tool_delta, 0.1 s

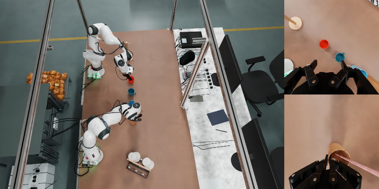R -69 2155 824, -3 100 2, -99 -3 -10, 9. L -163 2026 1254, 13 98 12, 67 0 -74, 89. Camera 2271, 0 89 46, 100 0 0

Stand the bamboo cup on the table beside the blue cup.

R499495500500500500491 L500500500500500500501
